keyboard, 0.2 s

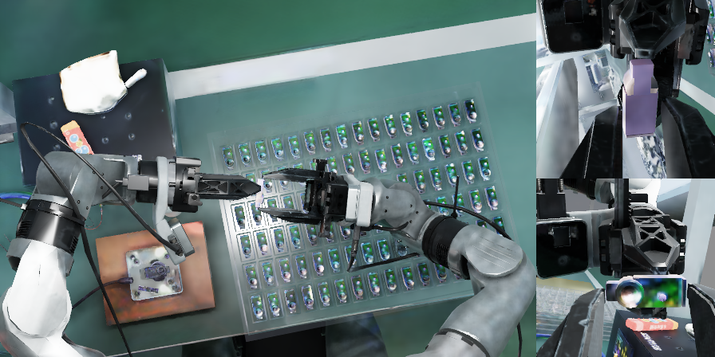R 0 901 120, -91 -42 1, 10 -19 98, 32. L -21 894 126, 97 23 -3, -22 95 21, 13. Camera 1101, 0 99 15, 100 0 0

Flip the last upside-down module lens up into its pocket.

R> f1 x32 L> x13
